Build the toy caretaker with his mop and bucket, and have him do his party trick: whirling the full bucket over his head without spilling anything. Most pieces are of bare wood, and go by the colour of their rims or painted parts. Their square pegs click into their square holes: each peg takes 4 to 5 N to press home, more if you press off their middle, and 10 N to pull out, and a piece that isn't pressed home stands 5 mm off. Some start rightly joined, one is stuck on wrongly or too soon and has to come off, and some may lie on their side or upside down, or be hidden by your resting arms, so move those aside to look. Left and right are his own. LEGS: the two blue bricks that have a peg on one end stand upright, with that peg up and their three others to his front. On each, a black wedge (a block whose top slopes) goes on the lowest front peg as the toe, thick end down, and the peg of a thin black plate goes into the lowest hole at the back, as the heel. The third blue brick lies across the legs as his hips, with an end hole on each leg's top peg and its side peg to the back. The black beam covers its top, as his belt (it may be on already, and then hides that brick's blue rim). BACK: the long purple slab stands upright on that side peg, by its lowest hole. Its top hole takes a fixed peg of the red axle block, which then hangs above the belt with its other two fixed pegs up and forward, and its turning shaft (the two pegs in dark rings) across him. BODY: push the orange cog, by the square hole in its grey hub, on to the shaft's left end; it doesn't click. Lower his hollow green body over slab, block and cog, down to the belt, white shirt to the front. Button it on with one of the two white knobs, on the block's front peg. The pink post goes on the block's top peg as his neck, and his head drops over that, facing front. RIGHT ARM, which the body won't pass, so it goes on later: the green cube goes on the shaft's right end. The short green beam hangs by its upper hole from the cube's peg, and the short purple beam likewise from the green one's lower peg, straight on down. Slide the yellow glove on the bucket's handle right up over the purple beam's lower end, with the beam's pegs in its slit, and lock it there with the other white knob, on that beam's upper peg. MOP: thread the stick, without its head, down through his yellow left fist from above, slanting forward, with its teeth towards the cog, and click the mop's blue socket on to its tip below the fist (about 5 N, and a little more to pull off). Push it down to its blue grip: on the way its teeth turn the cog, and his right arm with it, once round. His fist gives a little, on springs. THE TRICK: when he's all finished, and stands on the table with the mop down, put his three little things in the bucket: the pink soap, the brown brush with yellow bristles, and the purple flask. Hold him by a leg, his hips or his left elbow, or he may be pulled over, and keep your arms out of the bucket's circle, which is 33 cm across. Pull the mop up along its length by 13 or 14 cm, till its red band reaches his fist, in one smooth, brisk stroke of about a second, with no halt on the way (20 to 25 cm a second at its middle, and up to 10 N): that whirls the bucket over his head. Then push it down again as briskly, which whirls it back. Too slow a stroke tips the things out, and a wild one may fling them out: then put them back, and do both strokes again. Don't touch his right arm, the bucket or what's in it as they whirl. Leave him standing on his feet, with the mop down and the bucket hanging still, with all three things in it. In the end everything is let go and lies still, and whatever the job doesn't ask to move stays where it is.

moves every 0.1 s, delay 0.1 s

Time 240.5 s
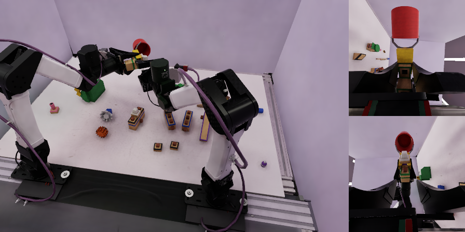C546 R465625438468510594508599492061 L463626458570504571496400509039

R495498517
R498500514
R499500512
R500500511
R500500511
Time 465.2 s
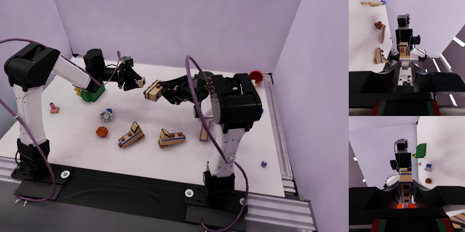C546 R485637424424506565501600492031 L470635428600502493502400505031

L500498499
L501498499
hold
hold
hold
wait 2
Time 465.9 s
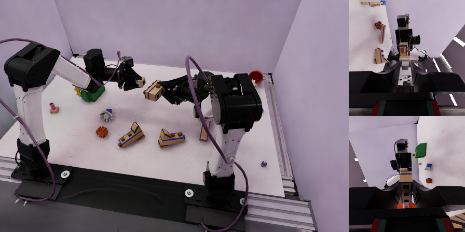C546 R485637424424506565500600490031 L470635428600502493502400505031

hold
hold
hold
L500505515503494503490
L500511529506489506490
L500513533506487507490
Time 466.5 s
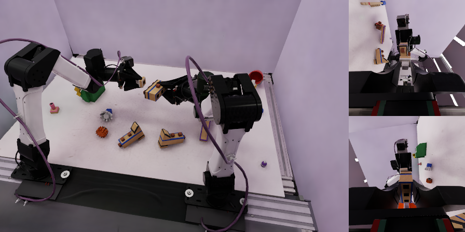C546 R485636424424506565500600490031 L471635429600503495503400502031

L497520539507485511490
L493529543506483515490
L491527538504486514490
L489532538505486517490
L489537536505486520490
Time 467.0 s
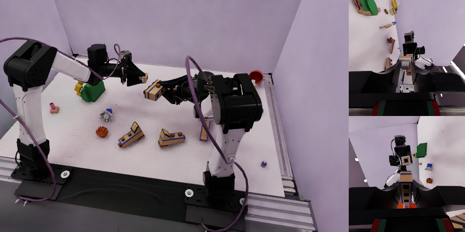C546 R485636424424506565500600491031 L471639441599512510513401493031

L489543536506487525490
L489546534506488527490
L488550529505490530490
L488553523504492531490
L488552515503495533490
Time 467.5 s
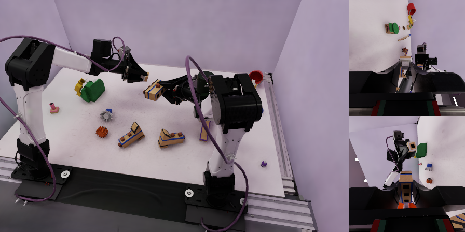C546 R485636424424506565500600491031 L469648454590535527540410485031

L489549510503497533490
L489546502503500533490
L488544497503502533490
L483542494502504533490
L480540493502505533490
